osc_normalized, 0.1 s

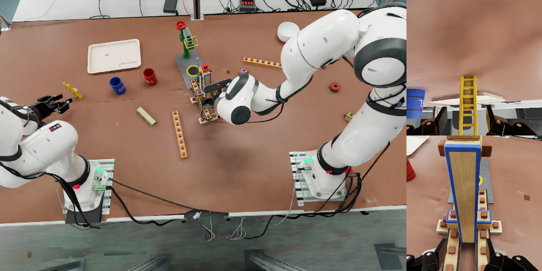R 323 -51 113, 67 22 -71, 31 -95 0, 58. L 388 669 72, 77 -41 -50, 47 88 0, 57. Camera -257 11 1030, 39 -1 -92, -5 -100 -1

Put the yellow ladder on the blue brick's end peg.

[0.000, 0.000, 0.000, 0.000, 0.000, 0.000, -0.28, 0.031, -0.017, -0.022, 0.000, 0.000, 0.000, -0.28]
